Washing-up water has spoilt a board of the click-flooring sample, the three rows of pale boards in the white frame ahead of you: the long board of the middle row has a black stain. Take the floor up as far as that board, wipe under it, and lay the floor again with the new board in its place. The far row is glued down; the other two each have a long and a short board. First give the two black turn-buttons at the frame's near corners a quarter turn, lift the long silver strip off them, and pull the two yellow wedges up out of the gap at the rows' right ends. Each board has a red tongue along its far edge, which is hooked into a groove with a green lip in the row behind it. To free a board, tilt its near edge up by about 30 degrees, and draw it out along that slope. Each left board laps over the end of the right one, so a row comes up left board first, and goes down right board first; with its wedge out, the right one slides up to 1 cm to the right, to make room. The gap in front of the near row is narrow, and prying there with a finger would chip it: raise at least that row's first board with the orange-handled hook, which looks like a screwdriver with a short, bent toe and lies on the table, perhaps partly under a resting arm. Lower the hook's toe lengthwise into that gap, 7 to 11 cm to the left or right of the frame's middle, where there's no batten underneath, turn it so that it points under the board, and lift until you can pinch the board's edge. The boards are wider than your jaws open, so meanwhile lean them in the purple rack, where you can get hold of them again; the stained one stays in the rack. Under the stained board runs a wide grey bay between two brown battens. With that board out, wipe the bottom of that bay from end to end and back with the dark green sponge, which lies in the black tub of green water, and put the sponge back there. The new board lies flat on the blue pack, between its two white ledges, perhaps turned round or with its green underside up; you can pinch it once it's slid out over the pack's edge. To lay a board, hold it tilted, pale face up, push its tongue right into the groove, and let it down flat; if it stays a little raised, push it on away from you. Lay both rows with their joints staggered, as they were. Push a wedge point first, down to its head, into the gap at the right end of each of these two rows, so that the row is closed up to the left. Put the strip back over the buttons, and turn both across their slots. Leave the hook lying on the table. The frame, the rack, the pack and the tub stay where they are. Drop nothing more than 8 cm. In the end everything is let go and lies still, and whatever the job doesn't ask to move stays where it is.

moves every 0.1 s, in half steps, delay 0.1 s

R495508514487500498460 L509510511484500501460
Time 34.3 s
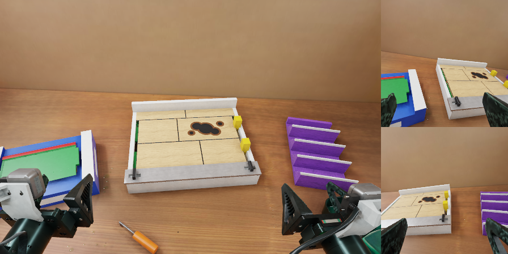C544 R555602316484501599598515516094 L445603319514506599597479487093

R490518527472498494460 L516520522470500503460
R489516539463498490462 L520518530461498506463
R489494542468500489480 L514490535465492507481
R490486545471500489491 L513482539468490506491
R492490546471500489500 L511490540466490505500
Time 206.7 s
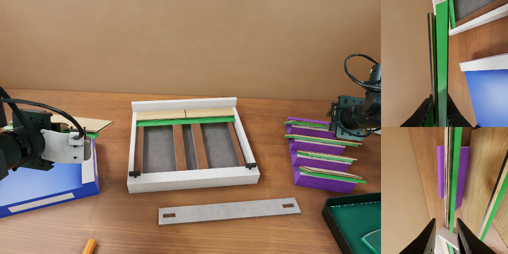C544 R597620379500574568488567427025 L436597346513551585492586450012

hold
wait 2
R501478491
R501458481
R503436475504494495540
R506420477507488490540
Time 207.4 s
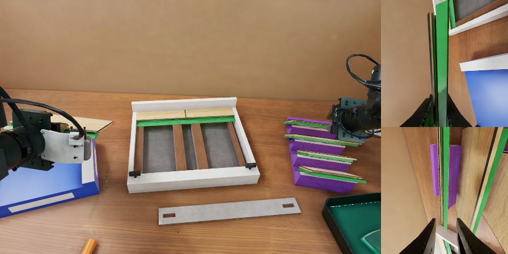C544 R597620377499576565487564425025 L436597346513551585492586450012

R508426471507476483533
R511434468508468479516
R512442467510460473508
R510450463508454471500
R506466458505450469500
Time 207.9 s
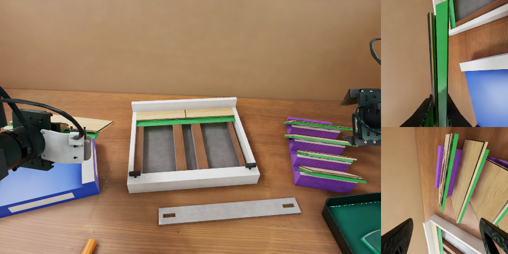C544 R599608367496576565504565424080 L436597346513551585492586450012

R505476456504450471500
R503484455505448469500
R502490452504448471500
R502496450504448471500
R502498452504448471500
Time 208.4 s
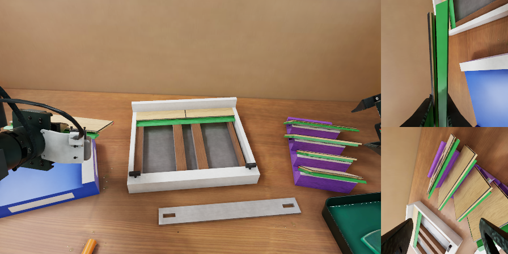C544 R601604355490577563536562430080 L436597346513551585492586450012

R502500452504446471500
R502502452505446469500
R502506452505446469500
R502508452505446469500
R504512454504446471500
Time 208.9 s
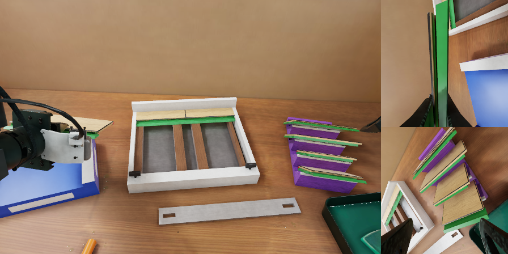C544 R603604345485579559561554443080 L436597346513551585492586450012

R505516452504446471500
R505520452504446471500
R505522452505446469500
R505524452507446470500
R505528452506448472500
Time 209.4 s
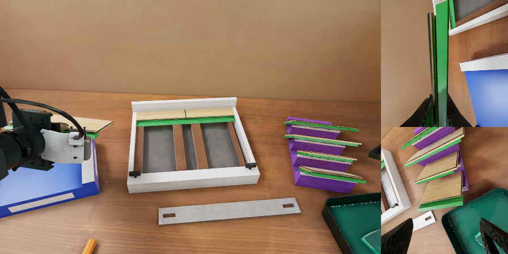C544 R605608332481583552585541467080 L436597346513551585492586450012

R505532452504448471500
R505534452503448472500
R506538450503448472500
R509542447501448471500
R509548447501448471500
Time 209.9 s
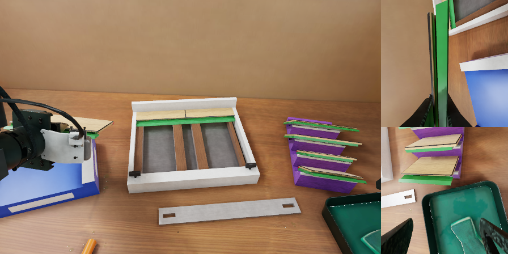C544 R607615321479585548596526495080 L436597346513551585492586450012

R510550445500448470500
R510554448500450470500
R510552453500454473500
R511542464500460476500
R510536473500468480500
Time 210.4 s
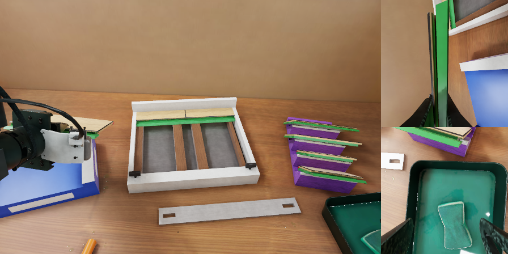C544 R607625310479589541597512523080 L436597346513551585492586450012

R510532480500474483500
R509530481499480487500
R509526484500484490500
R507522487499488492500
R505522489499488494500
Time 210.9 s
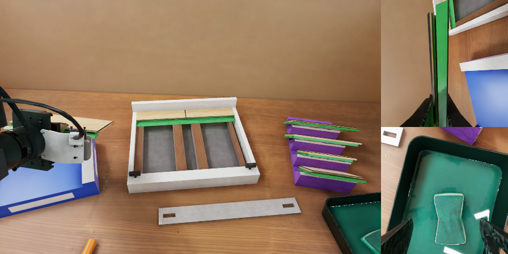C544 R608629306481590539593504536080 L436597346513551585492586450012

R505522489499490494500
R507522490499490494500
R504520491498492496500
R504516495
R504514498
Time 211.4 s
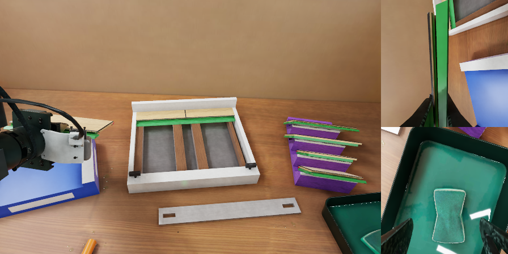C544 R609632304482590539590500543080 L436597346513551585492586450012

R503512500
R503510500
R503510500
R503510500
R503510500
R501510498
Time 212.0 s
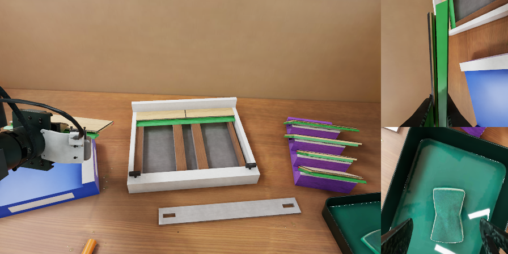C544 R609632304483591538590499544080 L436597346513551585492586450012

R498508499
R500506500
hold
hold
hold
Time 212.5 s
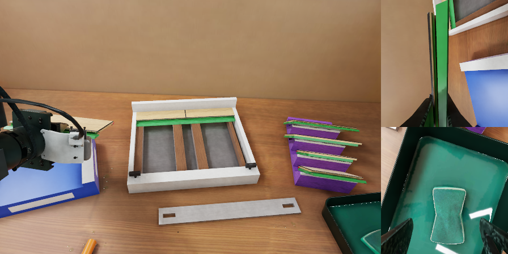C544 R609634303482591538590500544080 L436597346513551585492586450012

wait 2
R500520503500506500500
R504540505500512500500
R497554500498512503500
R492556497495510506500
R492550497496506505500
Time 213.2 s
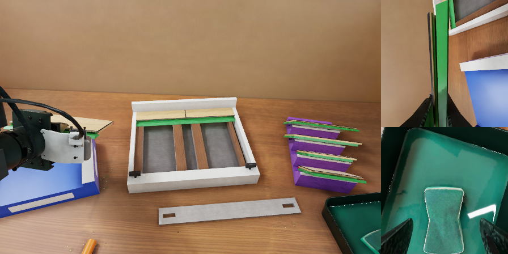C544 R611639304485591539591498540080 L436597346513551585492586450012

R493544500
R493526500
R494512498
hold
hold
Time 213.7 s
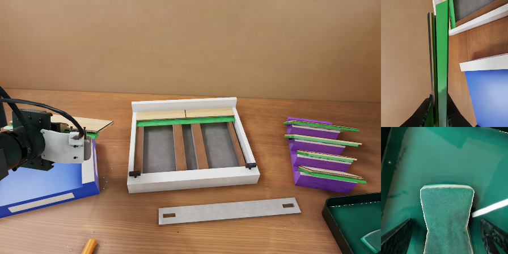C544 R610647304484591538592500538080 L436597346513551585492586450012

R497500500499500502460
R497500500499500502460
R499500502500500500476
R499500502502500501491
R497500500502500501491
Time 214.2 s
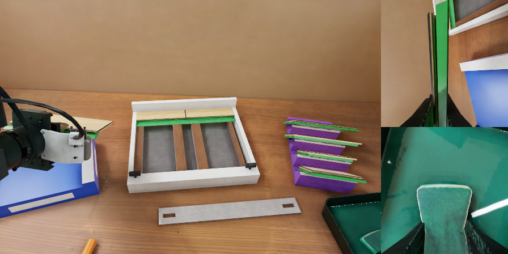C544 R610647304484591538592500538045 L436597346513551585492586450012

R499500502502500501491
R499480502
R499462502
R502434504
R512410511505500494490
R526392519509500487490
R526392519509500487490
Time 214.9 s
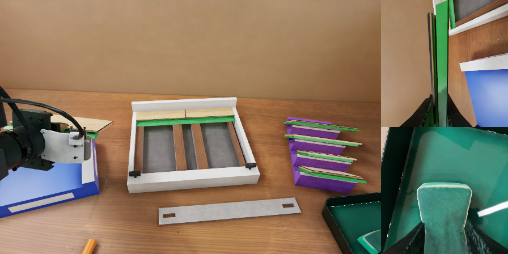C544 R607640302480591535592506538044 L436597346513551585492586450012

R521422515508500489490
R518450513508500489490
R512470511506500492490
R510474510506500492490
R510472510506500492490
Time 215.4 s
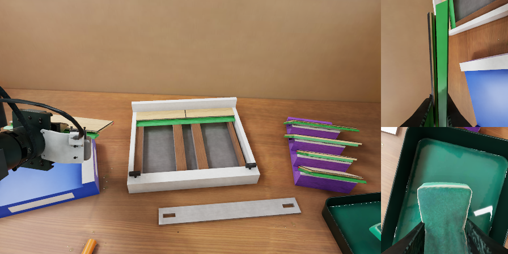C544 R609632303482591536593504537044 L436597346513551585492586450012

R510472510506498492490
R509476509505498494490
R505486506504498495490
R500494503
hold
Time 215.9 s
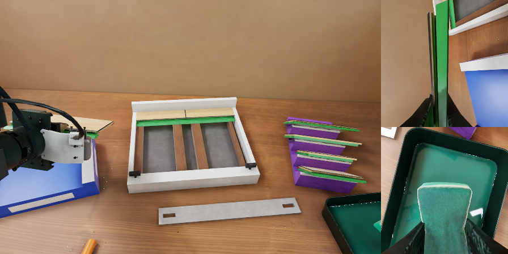C544 R610629304484591538593500537044 L436597346513551585492586450012

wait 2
R486480512
R472462524497500500490
R459442539496504499490
R453436548491508499490
R446440550488512499490
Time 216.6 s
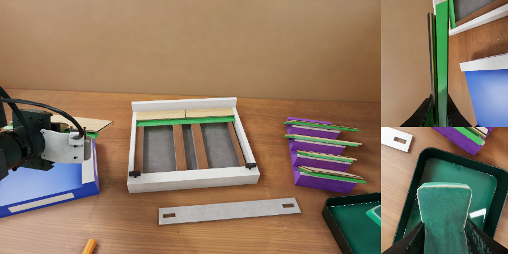C544 R604622309483591537591500542045 L436597346513551585492586450012

R444448550488516499490
R446458547488520499490
R450466545488522499490
R457472543490522497490
R455476544490522497490
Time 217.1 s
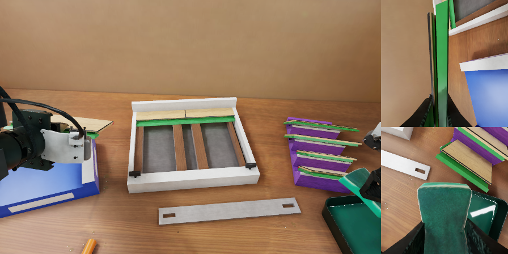C544 R591611320484593534591501542045 L436597346513551585492586450012

R454482546490520497490
R457488545490520497490
R457498545488520499490
R456504547487522498490
R460508545490520497490
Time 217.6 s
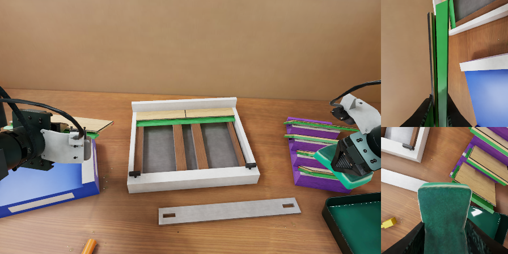C544 R578603330487594533593500538045 L436597346513551585492586450012

R459510549491520496490
R458514554492520497490
R461514553494520495490
R460520555496520495490
R458520561497520493490
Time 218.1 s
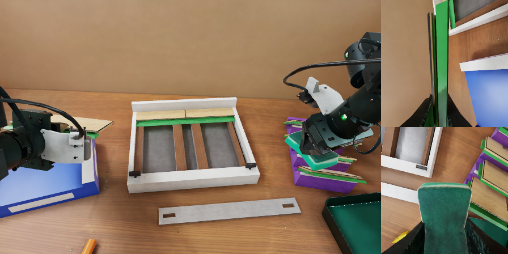C544 R564602340488595530594501533045 L436597346513551585492586450012

R462522556497518493490
R462528559498520496490
R461534561501520496490
R459534559501518496490
R458540558501518496490
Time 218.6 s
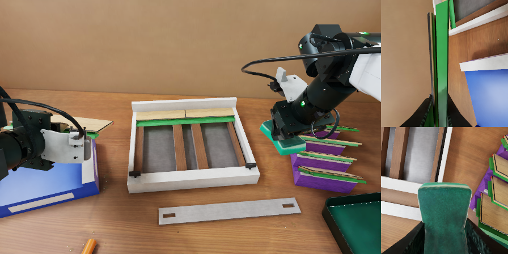C544 R552604351491594532596500529045 L436597346513551585492586450012

R458542561502518497490
R458546561502518497490
R457552560502518497490
R457556560502518497490
R464554553502516497490
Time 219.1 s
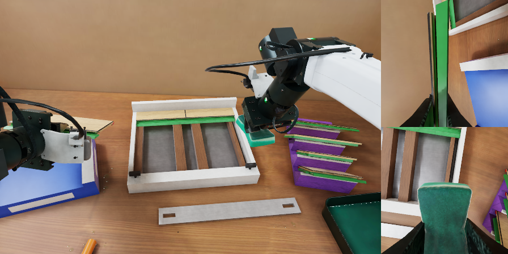C544 R539610361491593536597500524045 L436597346513551585492586450012

R465560551502516497490
R466562554504516498490
R472558546502514497490
R475566541501514498490
R478566541504514498490
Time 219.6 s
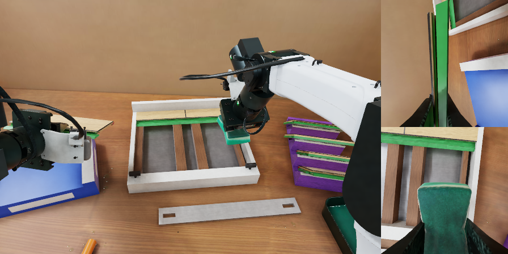C544 R529618370491592539598501520045 L436597346513551585492586450012

R484558535502512497490
R492562524498510496490
R496558522501510496490
R500554520501510496490
R504558508497508493490
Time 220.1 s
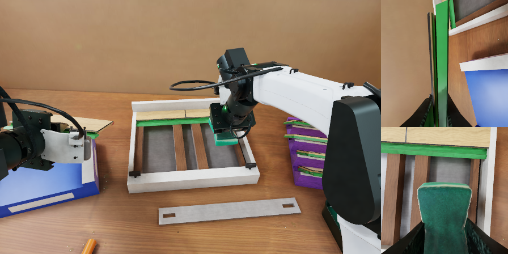C544 R524624375490590543598502517045 L436597346513551585492586450012

R509562501495508494490
R514566498493508493490
R516570492491508491490
R517572490491506491490
R515570489491506491490
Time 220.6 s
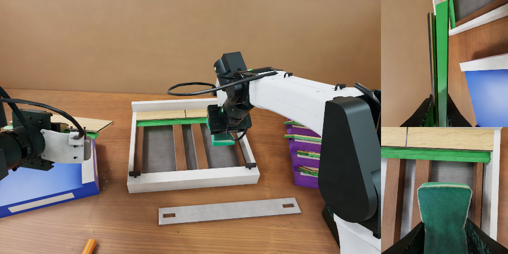C544 R523627377490589544599503516045 L436597346513551585492586450012

R514568491491506491490
R514562491493506493490
R516556492493506493490
R517552490491506491490
R515548493493506493490
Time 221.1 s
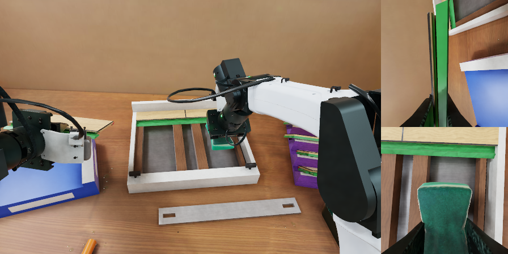C544 R523630376490589544599503516045 L436597346513551585492586450012

R515546493493506493490
R515548493493506493490
R513542492492506494490
R511526495495504496490
R506508499
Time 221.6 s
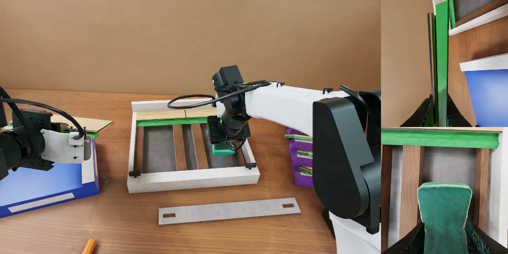C544 R525635375493591542599501514045 L436597346513551585492586450012

hold
hold
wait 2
R500516497
R499534494
R499544484
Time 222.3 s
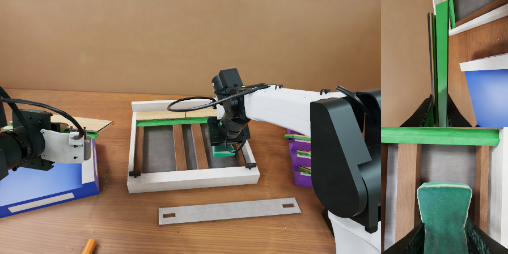C544 R525637376494590542599500514045 L436597346513551585492586450012

R498542479
R496530482
R491518481
R490512483
R491510479
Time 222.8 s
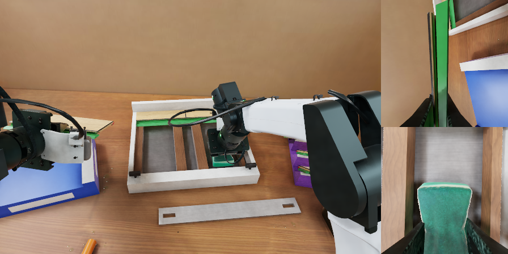C544 R525644372494591542599500513045 L436597346513551585492586450012

R492500487
R491492489
R490492483
R489494477
R487494473
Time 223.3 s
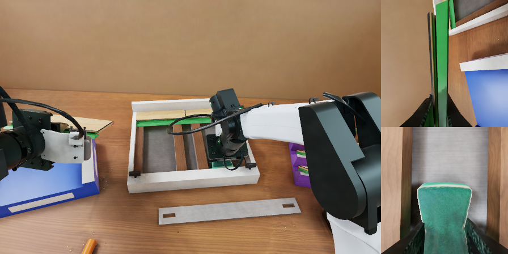C544 R525647371495590542599500513045 L436597346513551585492586450012

R488494476
R490496480
R490496483
R490494483
R490494483
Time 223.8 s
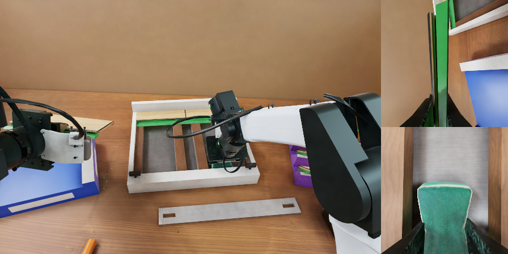C544 R525647369495590543599499512045 L436597346513551585492586450012

R490494483
R491496489
R493496493
R495494496
R497494498
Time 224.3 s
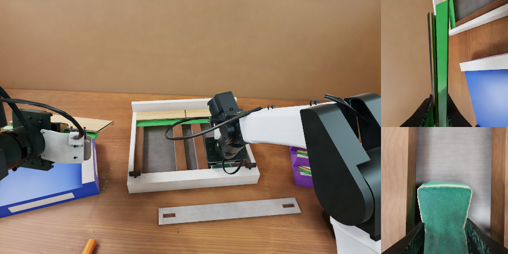C544 R524647368495590542599499513045 L436597346513551585492586450012

R497494500
R498494503
R499494504
R499494504
R499494504
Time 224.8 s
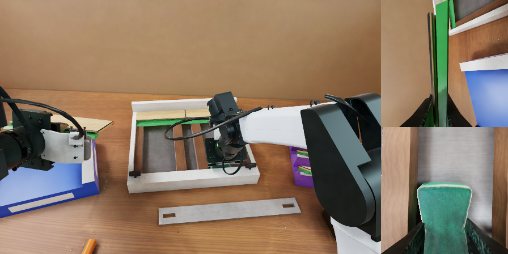C544 R524647367495591542599500513045 L436597346513551585492586450012

R500496503
R502496504
R502496504
R500496503
R500496503
R500496503
R500496503
R500498503
R500498503
R500498503
R499498522
R499498542
R497498562
R495516571
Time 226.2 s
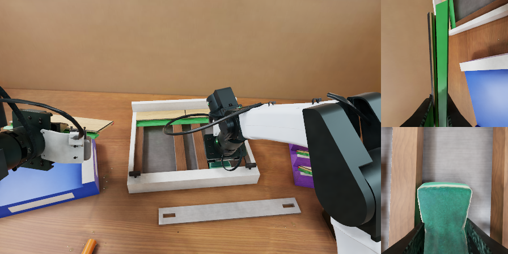C544 R522643370493590543599501514045 L436597346513551585492586450012

R502534566496500495490
R505540565495500494490
R503534567
R503530571
R503532571
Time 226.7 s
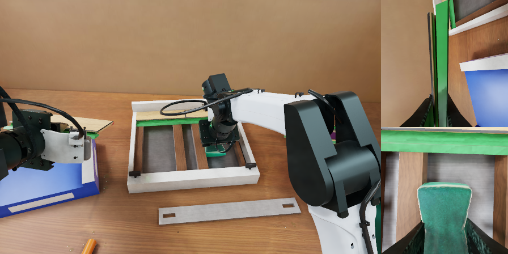C544 R520643383494590543599500514045 L436597346513551585492586450012

R502536568
R504540560
R505538551
R506534539
R506534539
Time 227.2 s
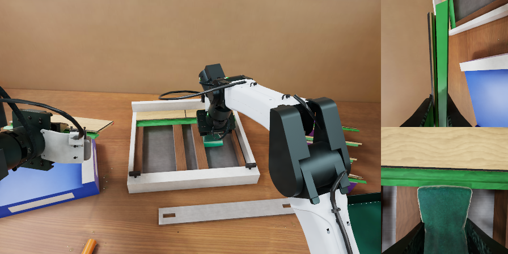C544 R519644391495592540599499514045 L436597346513551585492586450012

R507532535507500500490
R508526533507500500490
R515526511507500500490
R521526491507500500490
R528522468
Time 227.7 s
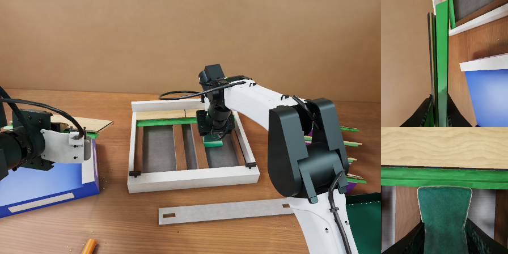C544 R519645391494591540599500514045 L436597346513551585492586450012

R533516447
R535508434
R534512433
R533514435
R533514435
